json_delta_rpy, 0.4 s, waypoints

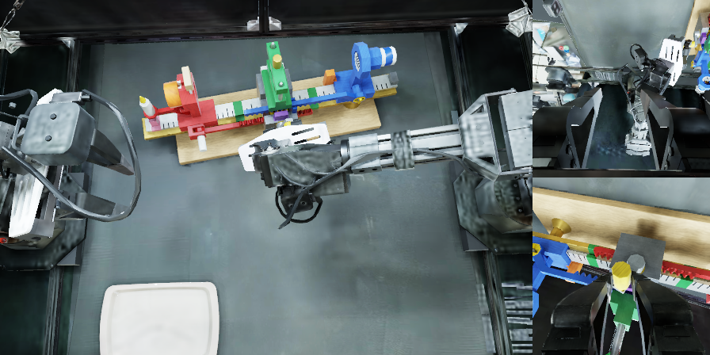R 126 -38 136, 53 -16 -83, -14 95 -28, 17. L -41 177 394, -10 -65 -75, 99 -5 -9, 39. Camera -171 13 885, 27 -1 -96, -3 -100 0

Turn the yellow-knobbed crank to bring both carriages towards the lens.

{"right": {"position": {"x": -4.3, "y": 23.8, "z": -5.1}, "rotation": {"roll": 1.0, "pitch": -0.1, "yaw": 1.1}, "grip": 0.00}, "left": {"position": {"x": -1.9, "y": -11.4, "z": -12.3}, "rotation": {"roll": 2.0, "pitch": 0.0, "yaw": 0.0}, "grip": 0.60}}
